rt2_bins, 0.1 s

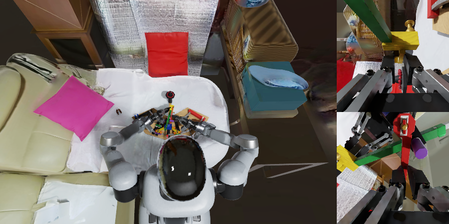R 509 -6 232, 38 91 19, -74 17 66, 10. L 612 14 165, 54 -84 -2, -3 0 -100, 16. Camera -80 34 1396, 47 -1 -88, -2 -100 -1

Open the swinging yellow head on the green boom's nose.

0 129 127 127 130 134 127 255 128 128 128 128 128 128 255
